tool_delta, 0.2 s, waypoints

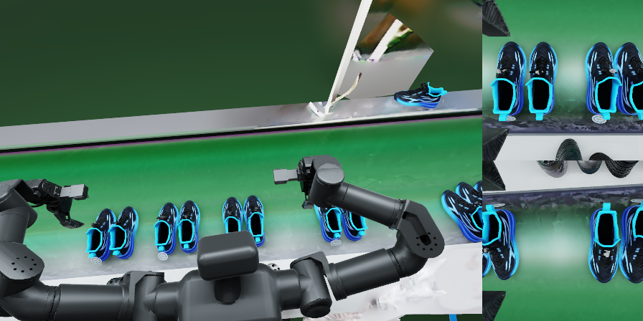R 203 1021 457, -1 100 5, -6 -5 100, 107. L -613 1030 391, 17 98 6, 8 5 -100, 102. Camera 1419, -2 86 51, 100 3 0

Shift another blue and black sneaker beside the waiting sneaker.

R498498497499499499501 L499500500500500500501
